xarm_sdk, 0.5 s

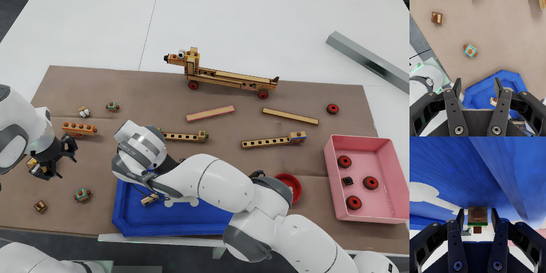R 338 60 20, -30 -65 -70, 91 -42 1, 49. L 299 429 233, -1 0 -100, 90 -44 -1, 57. Camera 0 -1 975, 51 1 -86, 6 -100 2
right.set_servo_cartesian([338.1, 59.8, 19.6, 179.5, 45.8, 64.6])
right.set_gripper_position(475)
left.set_servo_cartesian([299.3, 429.4, 232.6, -179.5, 0.0, 64.2])
left.set_gripper_position(558)

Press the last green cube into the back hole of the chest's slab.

right.set_servo_cartesian([338.0, 61.3, 24.4, 179.6, 45.3, 64.4])
right.set_gripper_position(91)
left.set_servo_cartesian([299.3, 429.4, 232.5, -179.5, 0.1, 64.2])
left.set_gripper_position(559)
